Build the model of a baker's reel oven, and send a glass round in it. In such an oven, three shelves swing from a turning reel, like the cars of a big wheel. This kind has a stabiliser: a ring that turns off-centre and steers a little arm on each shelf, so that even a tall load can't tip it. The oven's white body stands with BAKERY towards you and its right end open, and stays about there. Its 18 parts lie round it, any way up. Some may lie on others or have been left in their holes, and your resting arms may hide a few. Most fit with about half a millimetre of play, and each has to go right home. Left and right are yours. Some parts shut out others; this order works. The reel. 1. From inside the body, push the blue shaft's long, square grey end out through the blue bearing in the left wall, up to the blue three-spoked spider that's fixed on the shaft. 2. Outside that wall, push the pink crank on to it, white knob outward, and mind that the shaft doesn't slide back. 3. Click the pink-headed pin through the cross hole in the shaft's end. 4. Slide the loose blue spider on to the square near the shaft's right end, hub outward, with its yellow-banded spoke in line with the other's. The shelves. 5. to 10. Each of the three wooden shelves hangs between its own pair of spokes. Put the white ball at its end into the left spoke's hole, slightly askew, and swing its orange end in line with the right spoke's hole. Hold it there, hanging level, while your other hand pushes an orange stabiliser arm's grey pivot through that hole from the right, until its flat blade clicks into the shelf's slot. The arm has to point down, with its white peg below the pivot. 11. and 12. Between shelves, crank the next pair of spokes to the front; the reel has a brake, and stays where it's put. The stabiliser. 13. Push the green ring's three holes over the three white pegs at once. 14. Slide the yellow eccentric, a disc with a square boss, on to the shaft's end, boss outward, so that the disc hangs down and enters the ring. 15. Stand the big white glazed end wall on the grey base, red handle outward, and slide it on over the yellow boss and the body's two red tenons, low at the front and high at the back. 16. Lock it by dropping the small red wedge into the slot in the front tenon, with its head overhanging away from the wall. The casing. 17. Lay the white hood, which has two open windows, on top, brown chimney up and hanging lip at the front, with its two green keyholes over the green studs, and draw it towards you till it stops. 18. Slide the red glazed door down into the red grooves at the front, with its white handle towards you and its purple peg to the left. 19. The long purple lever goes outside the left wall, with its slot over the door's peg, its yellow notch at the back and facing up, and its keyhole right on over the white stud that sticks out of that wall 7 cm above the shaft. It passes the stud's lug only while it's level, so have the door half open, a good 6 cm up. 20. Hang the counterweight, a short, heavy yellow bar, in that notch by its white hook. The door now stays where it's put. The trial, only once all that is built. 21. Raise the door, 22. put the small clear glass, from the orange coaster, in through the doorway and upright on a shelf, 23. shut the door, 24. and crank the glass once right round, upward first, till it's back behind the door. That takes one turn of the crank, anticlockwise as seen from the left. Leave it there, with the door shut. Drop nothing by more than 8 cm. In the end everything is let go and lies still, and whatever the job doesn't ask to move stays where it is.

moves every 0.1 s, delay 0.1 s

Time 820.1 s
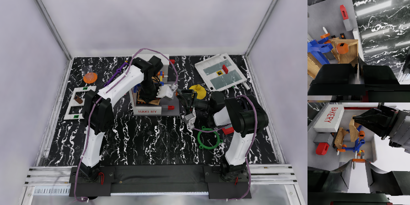C558 R525704388404503529497400500040 L491709380525596490476496403003

L491495499
L491495500
L492495501
L493496501501499502498
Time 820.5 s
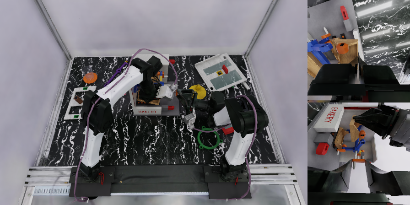C558 R525704388404503529497400500040 L491708380526596491475497403003

L493498501501498503498
L494500500501499503498
L498502500
L501502499
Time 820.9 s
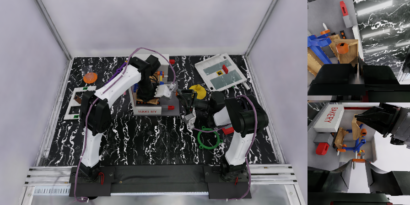C558 R525704388404503529497400500040 L489707380525596491476497403003

L502501500
L502501500
L502501500
L502501500
L502501500
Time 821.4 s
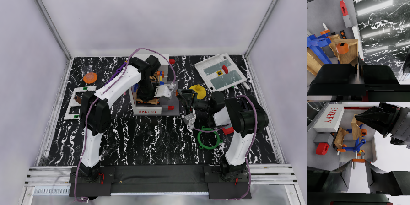C558 R525704388404503529497400500040 L488707380525597492476498403003

L502501499
L502501499
hold
L502500503499491500498
L502499506499483500498
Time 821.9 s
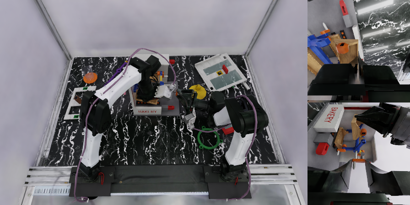C558 R525704388404503529497400500040 L488707380524597492477498403003

L502499506499484500498
L503499506499485500498
L504499506498487500498
L504500507498487500498
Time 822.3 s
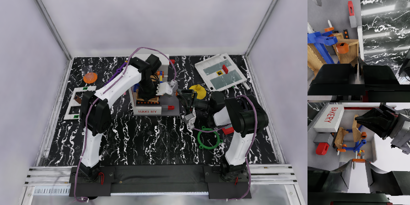C558 R525704388404503529497400500040 L490707382526596497488500401003

L504500507498488500498
L503501505498491500498
L502501504498494500498
L501501503498496500498
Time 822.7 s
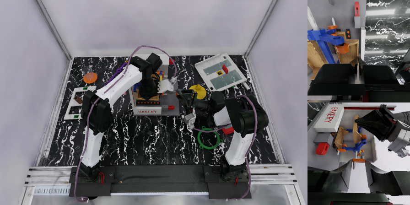C558 R525704388404503529497400500040 L490706383526596499497500400003

L501501502498497500498
L501501502
L501501502
hold
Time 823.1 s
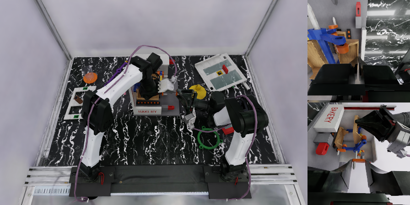C558 R525704388404503529497400500040 L491707383526597499499500400003

hold
R493499501
R488498501
R484498502501500499490
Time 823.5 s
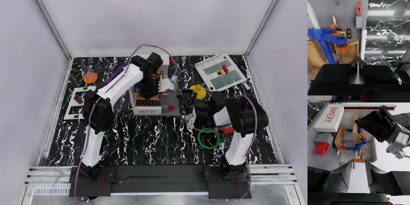C558 R525704388404503529497400500040 L491707384525597499500499400003

R483497503
R485498503
R487498504
R488499503
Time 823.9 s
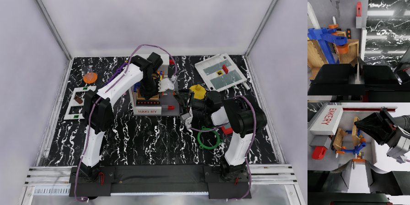C558 R521703388404503529497400500040 L491706384526597499500498400003

R487498503
R488499503
R490499502
R493500502
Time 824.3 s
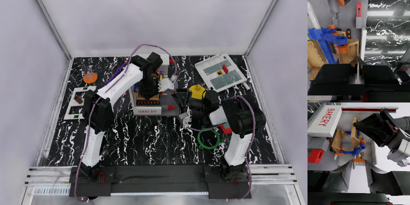C558 R519702389404503529496400499040 L491706383526597498500498400003

R495501501
R496501501
R495501501
R495500500
R496501500
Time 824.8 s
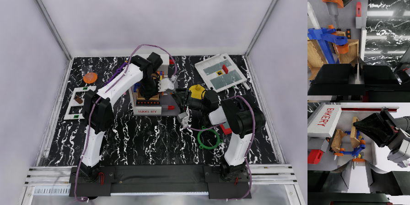C558 R518702389405503530496400499040 L491707383526597498500498400003

R497502500
hold
hold
hold
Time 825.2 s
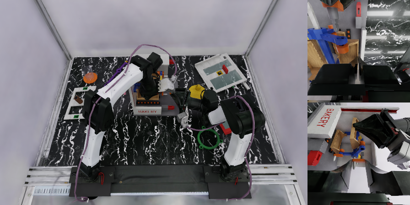C558 R517702389404504529496400499040 L491707383526597498500498400003

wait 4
R497500498
R494500497
R494500497501499501490
R497500498
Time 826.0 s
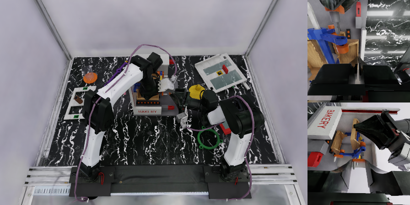C558 R516703389404504529496400499040 L491707383526597498500498400003

hold
R501495501
R501493501
R501494501
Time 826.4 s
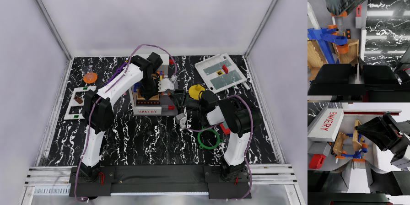C558 R515704388404504528495400500040 L491707383526597498500498400003

R501495500
R501497500
R501498500
hold
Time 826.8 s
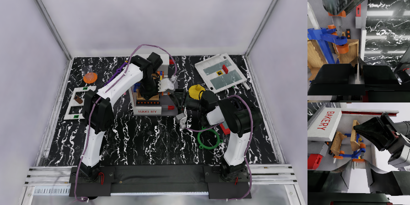C558 R515703388404503528496400498040 L491707383526597498500498400003

hold
R499500501499501500490
R498500502500502500490
R496500502
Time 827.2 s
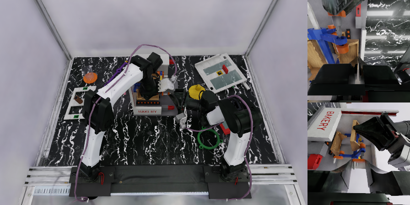C558 R515703389404503528497400498040 L491707383526597498500498400003

R495501501
R493500499500500499490
R493500498500499500490
R494500499
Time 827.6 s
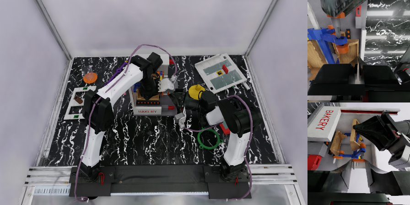C558 R515703389405503530497400498040 L491707383526597498500498400003

R495500499
R496500500
R496501500
R497501500
R497501500
R497501500
R498501500
R498501500
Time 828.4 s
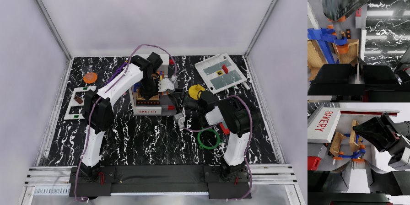C558 R514702389404502529497400498040 L491707383526597498500498400003

hold
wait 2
R499501501
R497502502499501499490
R495502502
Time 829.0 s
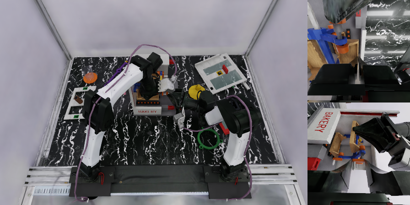C558 R513702389404502529497400498040 L491707383526597498500498400003

R494501502
R495501501
R495501501
R494501500
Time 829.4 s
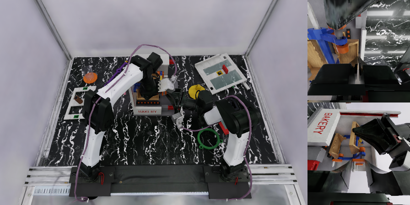C558 R512702389404503529497400498040 L491707383526597498500498400003

R492501500500499500490
R493501500
R496500501
hold
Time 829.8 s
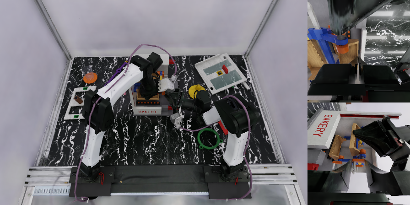C558 R510703389404503528496400498040 L491707384526597498501498400003

hold
R498500498500499500490
R495500496500498500490
R493499494500497500490
R492499493500496500490
R491499492500495500490
R490498492500495500490
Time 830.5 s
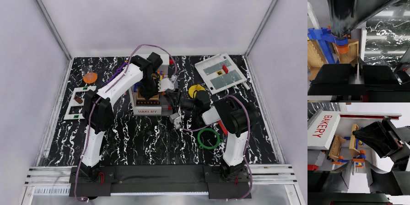C558 R509703389404503528496400498040 L491707383526597498500498400003

R488498492500495500490
R487498492501495500490
R489498492501495500490
R490498492501495500490
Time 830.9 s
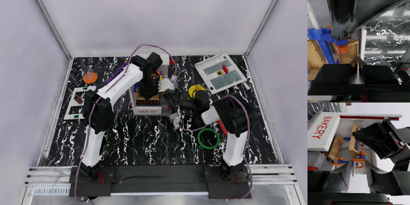C558 R508703389404503528496400499040 L491707383526597498500498400003

R490498492501496500490
R490498492501496500490
R490498492501495500490
R490498492501495500490
R490498492501496500490
R490498493501496500490
R490498492501496500490
R490498492501496500490
R490498492501496500490
R490498492501496500490
R490498492501496500490
R493498494501497500490
R495499496
R497499498500499500490
R499499500
R500499500500500500490
R499500500500500500524 L500500500500500500524
R499499500500500500524 L500500500500500500524
R499500499500499500523 L500500500500500500521
L503500499
R503502499 L505499499
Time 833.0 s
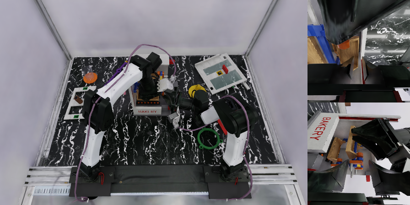C558 R507702389404503527497400498063 L489707384524597498501498400026

R503502500 L505499499
R503502500 L505498500
R503502499 L505499500
R502502499 L505499500
R501502499 L505499500
R501502499 L504499500
R501502499 L503499501
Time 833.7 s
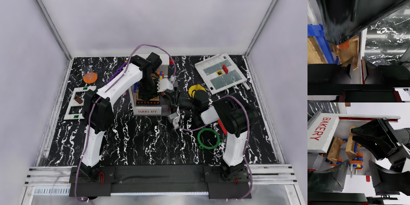C558 R507702388404503527497400498063 L489707383524597498501498400026

R502502499 L503499501
R502502499 L502499501
R502502499 L502499501
R502502500
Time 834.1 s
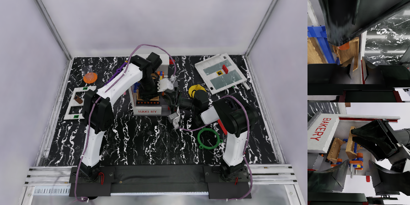C558 R507702388404503526497400498063 L490707384525597498501497400026

R502502500
R501502499
hold
hold
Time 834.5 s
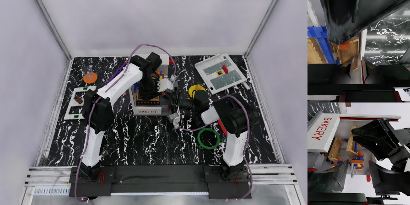C558 R507703388404503527496400498063 L490707384525597498501498400026

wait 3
R503498495501498500500 L495494494498501502500
R508498490501495500500 L490489487495502503500
R517497486501495500500 L484481483493502505500
R525493486502495501500 L480475479491502506500
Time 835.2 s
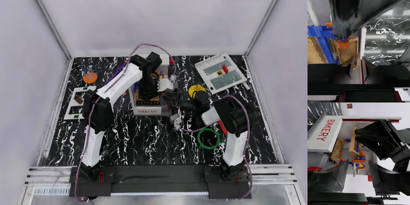C558 R509704387403504525496400501063 L489705383525597497501497400026

R527492489502498501500 L483467488495502503500
R526494492501499500500 L487465497498501501500
R521502498495502499476 L492475504500500500500
R518510502490505497476 L494487506501500500500
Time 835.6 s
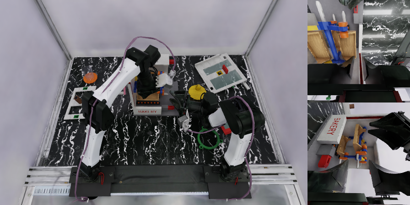C558 R518705385403505525495400504060 L488694382526597498500498400026

R512517507484508494483 L495499501
R508523510479509493500 L495504499498501502500
R504521511478510491500 L495504500
R501518513479510491500 L495503500
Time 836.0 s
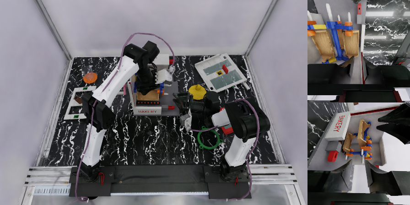C558 R521710385405514529492402519039 L488691384527596500500500400026

R499511513481509491500 L495503500
R496506511483508491500 L495503499
R496505505483507490500 L495503499
R497504502484507490500 L496503499
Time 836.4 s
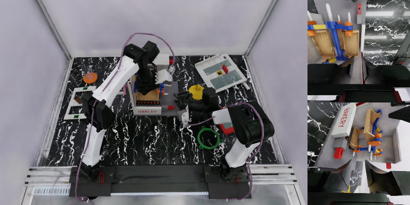C558 R522714388410528533485408537039 L488691384527596500500500400026

R499502499484507490500 L496503499
R500501497484507489500 L498502499
R501500495484507489500
R501498492485506488500
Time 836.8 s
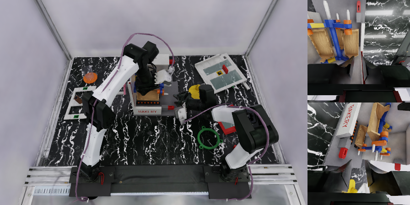C558 R523716387415541533479417551039 L487692383526597498499498400026

R503498488485506488500
R505497485485506487500 L501498501
R509497481485506486500
R511496478484506485500
